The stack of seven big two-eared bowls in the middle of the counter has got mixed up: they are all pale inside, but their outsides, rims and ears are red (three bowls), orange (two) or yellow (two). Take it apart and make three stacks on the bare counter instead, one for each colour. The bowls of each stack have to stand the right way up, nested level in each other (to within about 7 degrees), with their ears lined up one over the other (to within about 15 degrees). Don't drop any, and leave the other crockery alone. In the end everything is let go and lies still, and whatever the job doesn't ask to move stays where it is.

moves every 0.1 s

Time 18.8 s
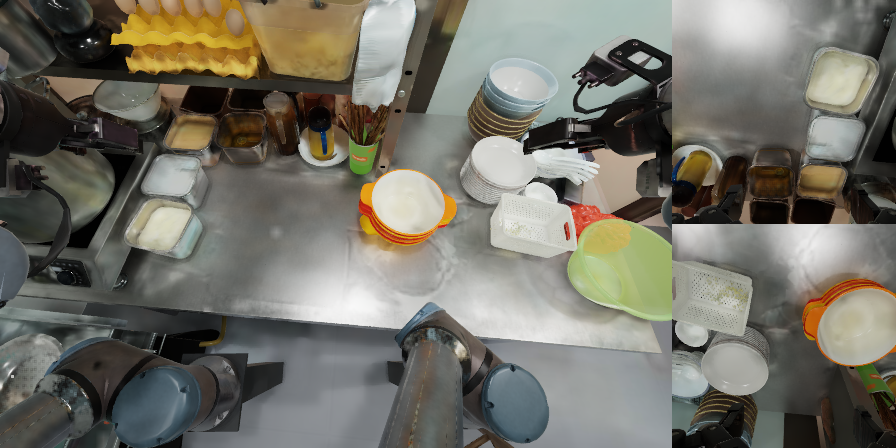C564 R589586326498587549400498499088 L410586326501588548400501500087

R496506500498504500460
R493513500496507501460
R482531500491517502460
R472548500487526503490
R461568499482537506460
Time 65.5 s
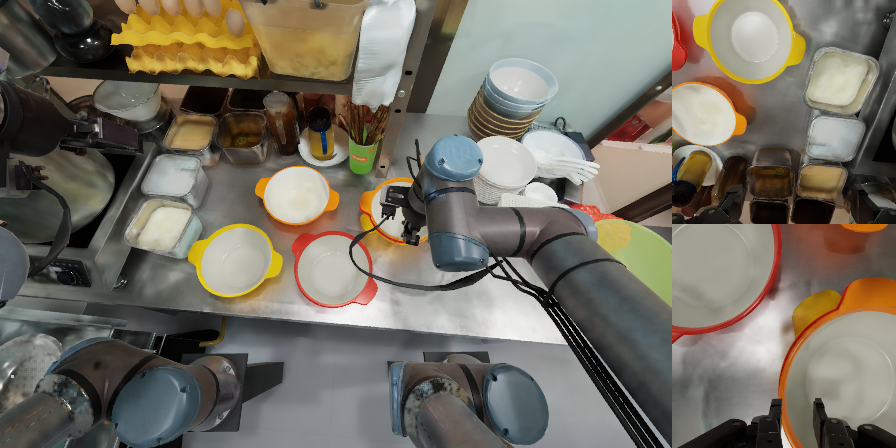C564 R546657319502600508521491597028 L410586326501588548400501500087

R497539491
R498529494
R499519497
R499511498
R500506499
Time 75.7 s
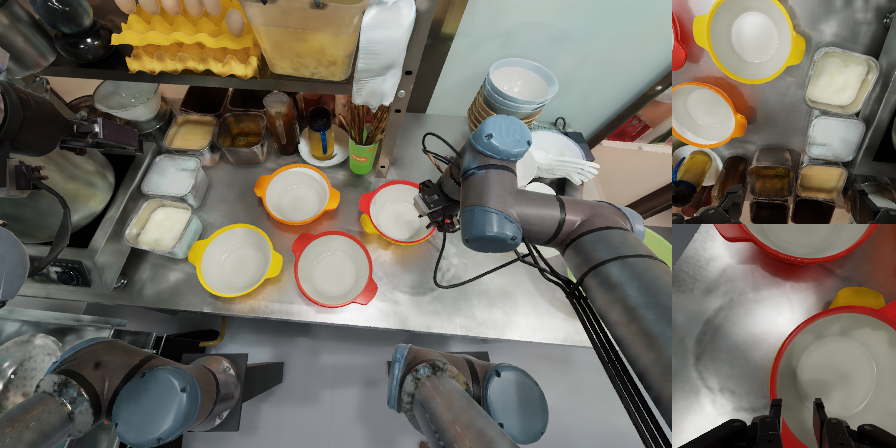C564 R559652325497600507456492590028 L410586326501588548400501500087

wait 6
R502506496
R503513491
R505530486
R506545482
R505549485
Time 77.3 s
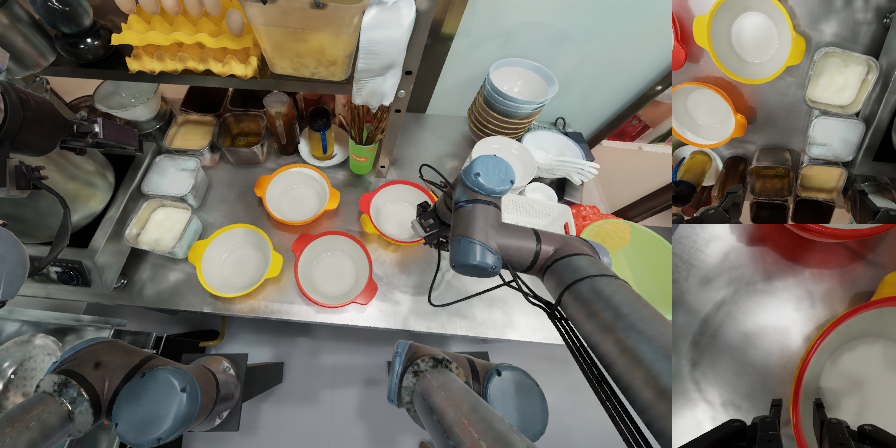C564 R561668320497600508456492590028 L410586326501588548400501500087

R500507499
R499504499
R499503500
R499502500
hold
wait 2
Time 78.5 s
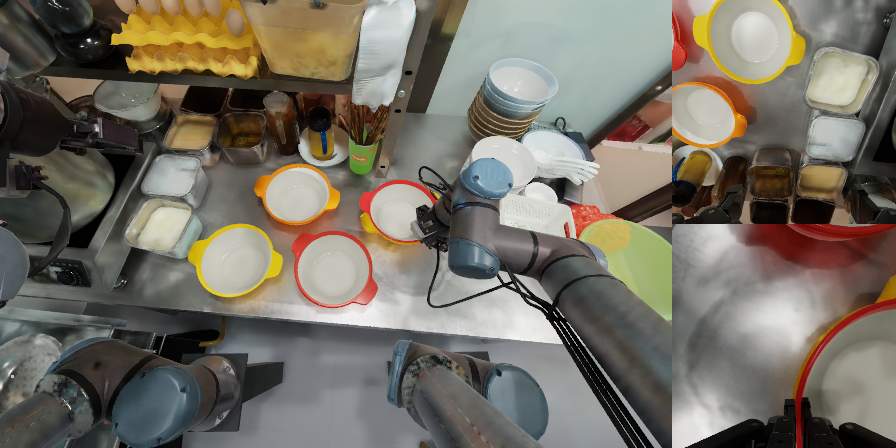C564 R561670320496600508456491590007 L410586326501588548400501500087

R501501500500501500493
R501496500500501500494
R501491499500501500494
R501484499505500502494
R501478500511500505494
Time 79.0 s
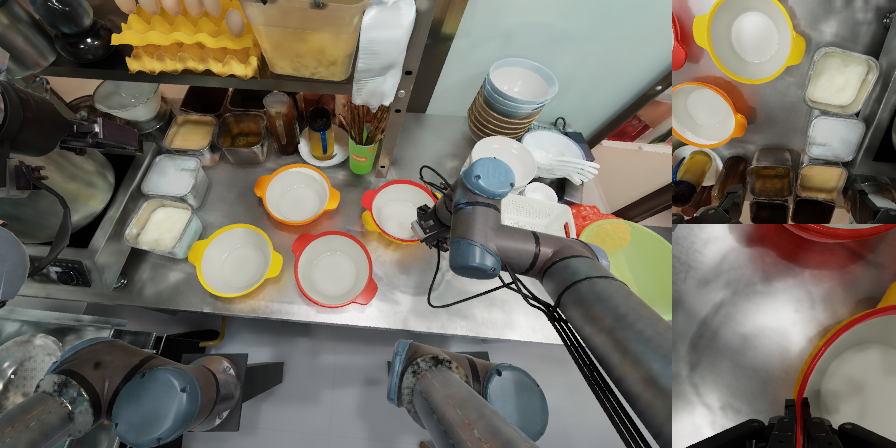C564 R561668320496600509457490590005 L410586326501588548400501500087

R501473500521500510495
R500471499528500514495
R497463497528500513496
R494457496525500512497
R493457495518500507497
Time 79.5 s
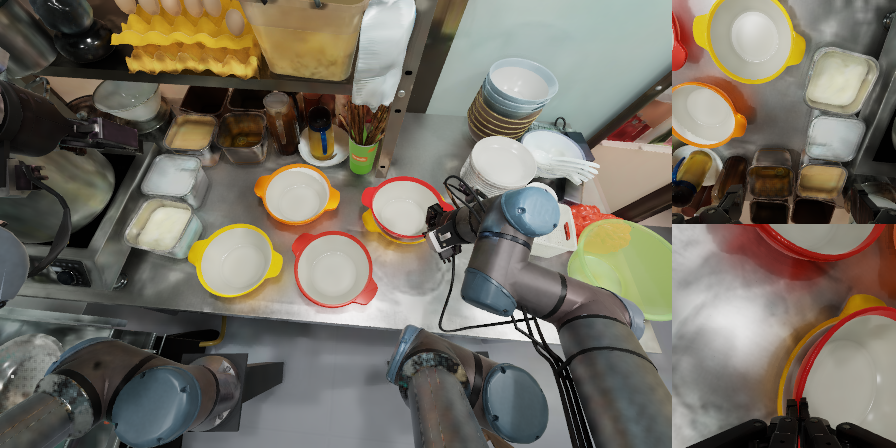C564 R560658319484593532460464584003 L410586326501588548400501500087

R492461494511500505497
R494470494506500502497
R495478495503500501497
R497485497
R499491499
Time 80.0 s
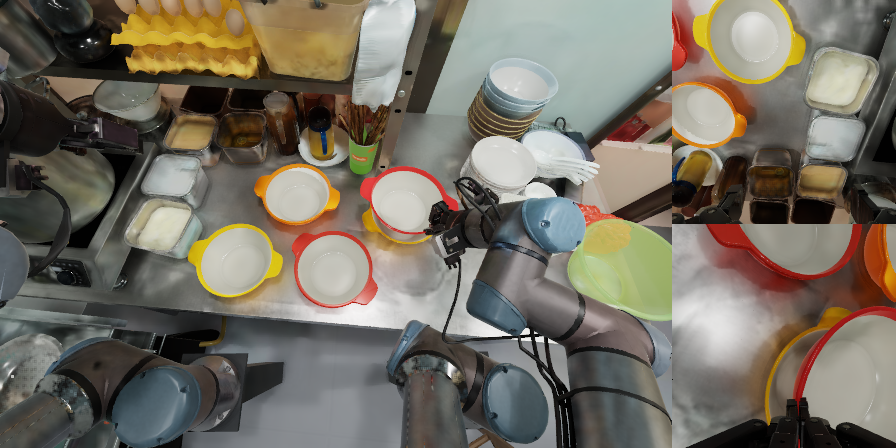C564 R558650317481590539461457581003 L410586326501588548400501500087

R500494500
R500496500
R500497500
hold
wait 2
R494498495500501500497
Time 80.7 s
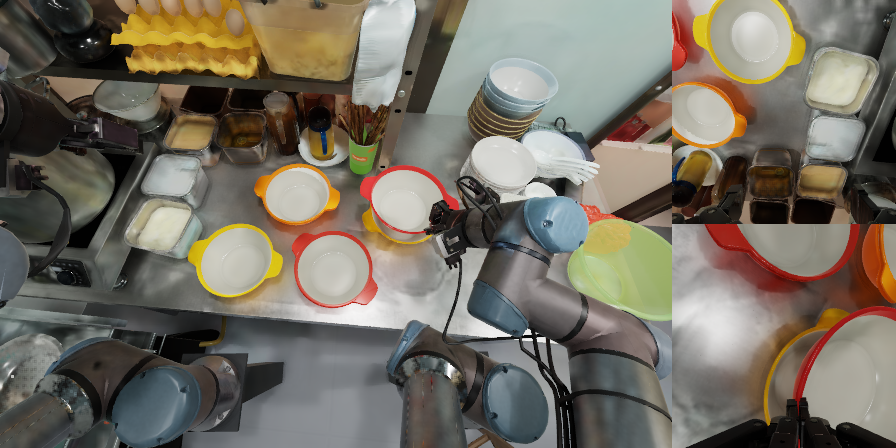C564 R558649317481590539461457581003 L410586326501588548400501500087

R487497490500503500497
R469495476500506500497
R453494464500509500497
R437493452500512500497
R426493443500514500497
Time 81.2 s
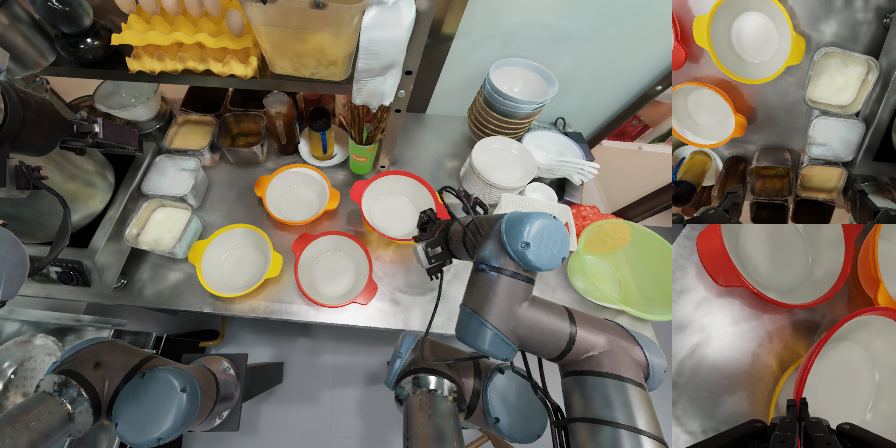C564 R548647310484590540467457584003 L410586326501588548400501500087

R423494441500514500497
R423495441501514500497
R425496442501514500497
R426497444501514500497
R424499443501515500497
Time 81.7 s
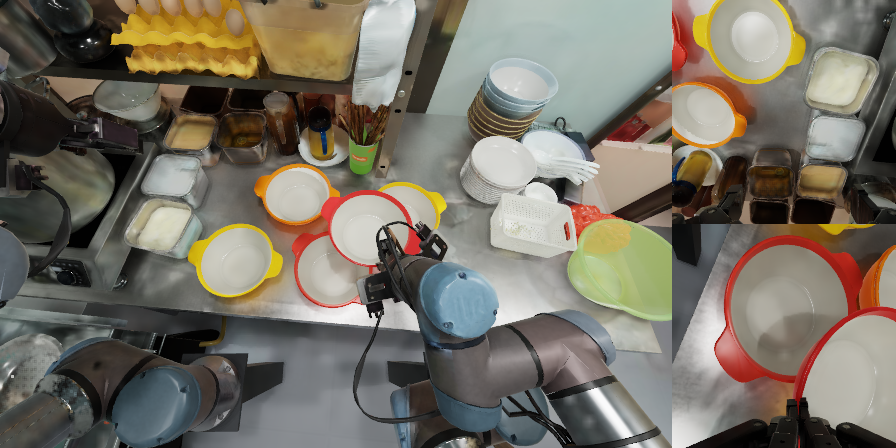C564 R525646293491590542479457588003 L410586326501588548400501500087

R421501443501515501497
R427516447501514501497
R433530452501512500497
R451544465501509500497
R466553475501506500497
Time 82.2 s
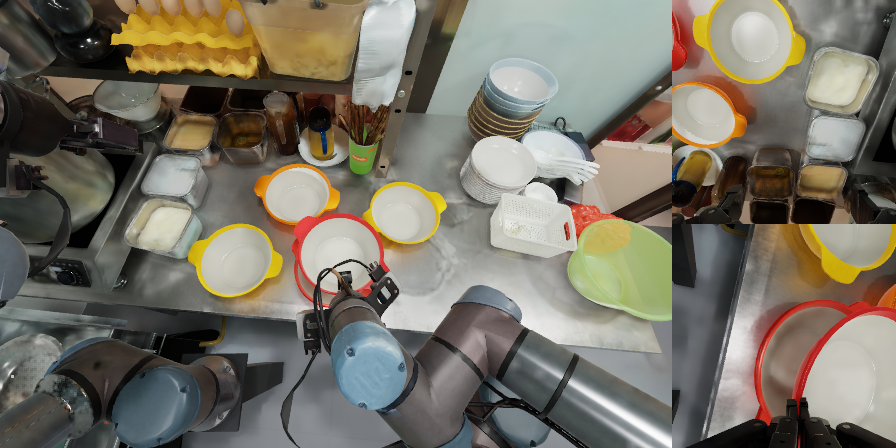C564 R504651278496590543491457590003 L410586326501588548400501500087

R480551485501503500497
R491546491
R496535495
R499526498
R500517499
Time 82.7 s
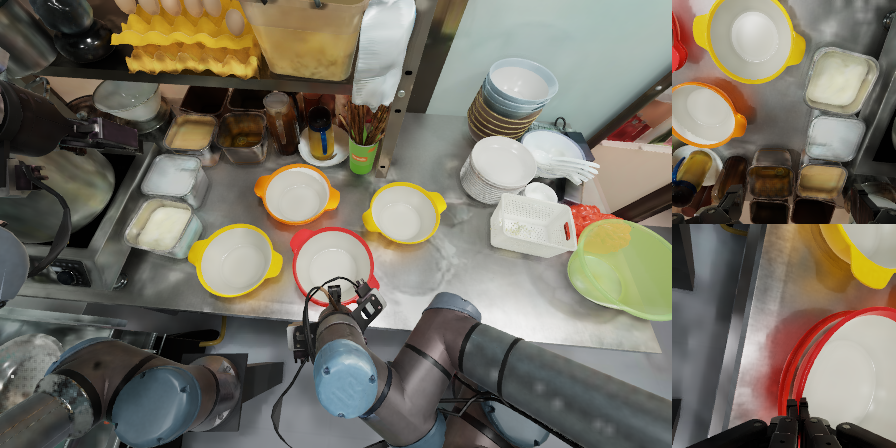C564 R500663276496590543493456590003 L410586326501588548400501500087

R501511499
R501506500
R501504500
R501502500
R501502500
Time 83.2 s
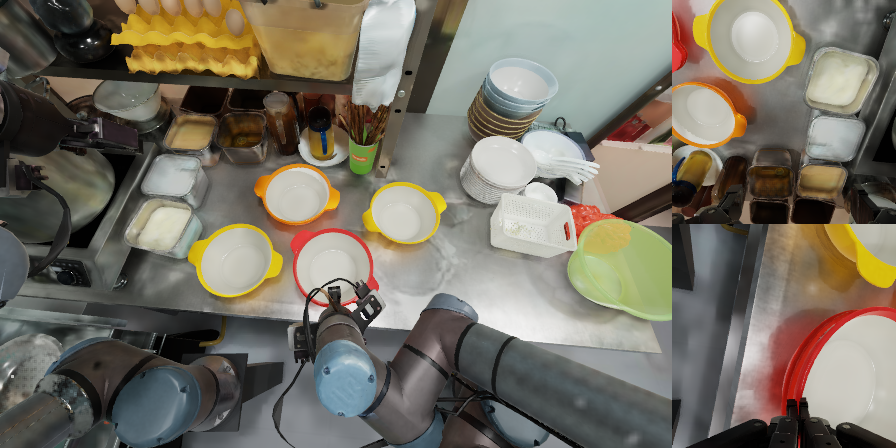C564 R500665275497590543493456590003 L410586326501588548400501500087

hold
hold
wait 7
R500499500500500500525
R500499500500500500525
R500499500500500500525
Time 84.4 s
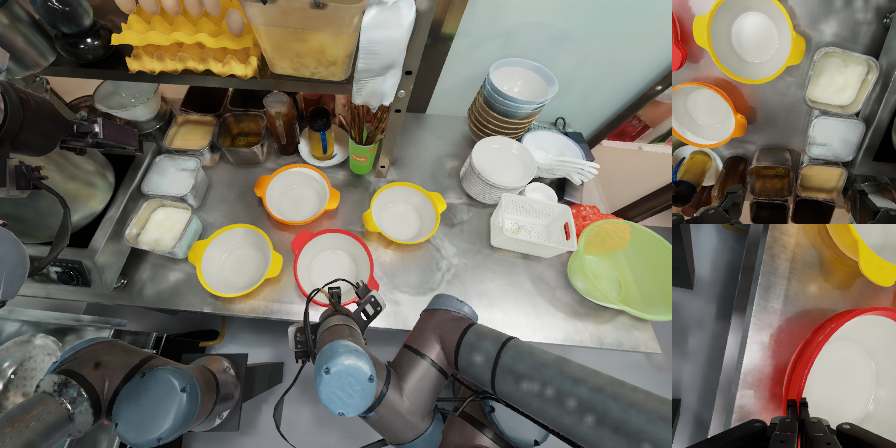C564 R501666275497590543493456590009 L410586326501588548400501500087

R500499500500500500525
R500491496500500500514
R500483492
R508469492499497500500
R515457493498494500500
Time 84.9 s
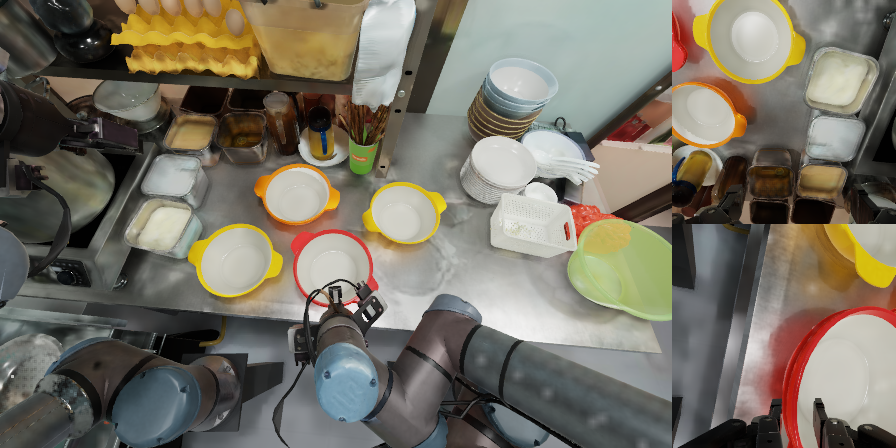C564 R501662274497590543492457590028 L410586326501588548400501500087

R531463511495487500500
R545473529493481499500
R556484545491477498500
R563493555490474498500
R570498564490470497500
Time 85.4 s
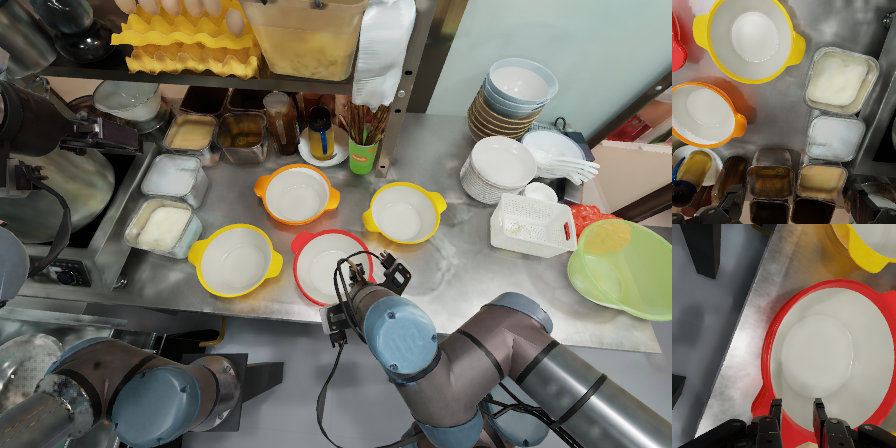C564 R515654283491593535474464590028 L410586326501588548400501500087

R575500570489468497500
R580500576489465496500
R586499583489463495500
R591500587489462493500
R594500590489460492500
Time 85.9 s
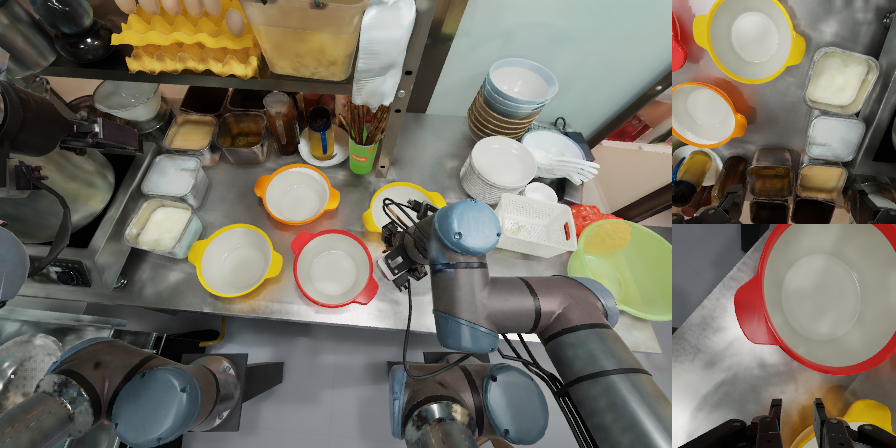C564 R537654305488597520443477579028 L410586326501588548400501500087

R591501585490462492500
R585502579491465492500
R570502565493471493500
R557502553494477494500
R541502538496483496500
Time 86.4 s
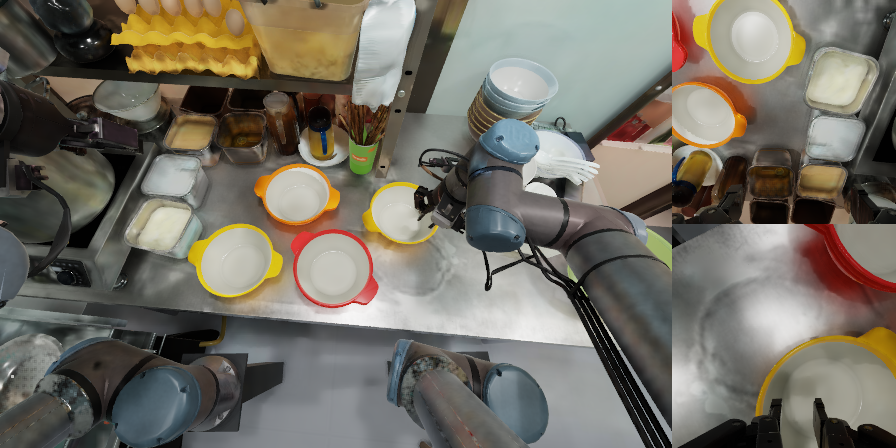C564 R561654327491599507419488557028 L410586326501588548400501500087

R528502527497488497500
R517501516498493498500
R510501509499496499500
R505500505
R502500503
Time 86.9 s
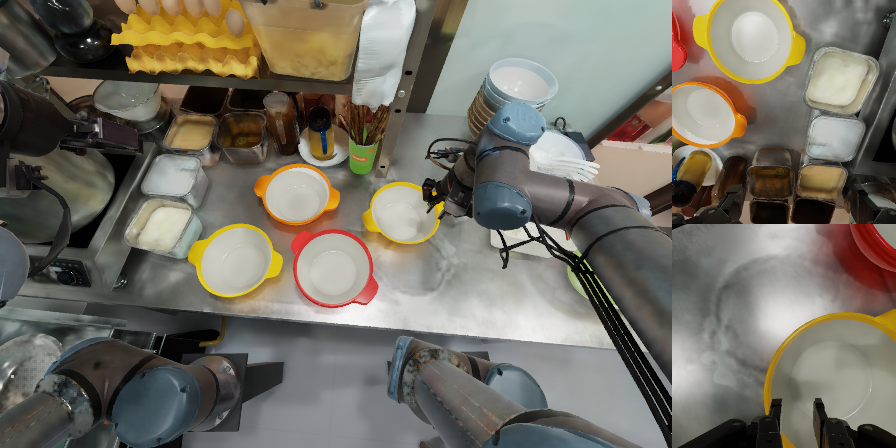C564 R566655332492600505414491550028 L410586326501588548400501500087

R501500502
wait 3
R506507498
R512513496
R519530494
R524545491
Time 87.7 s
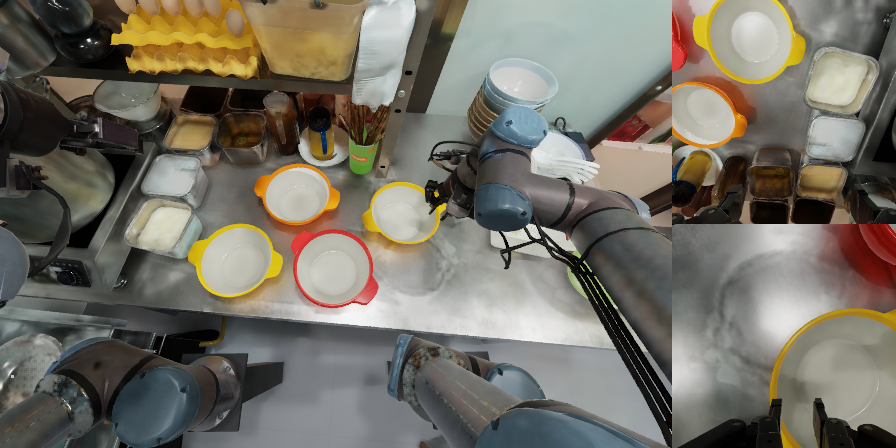C564 R569658332493600505414491550028 L410586326501588548400501500087

R520549492
R515549494
R508539496
R504529497
R502518498
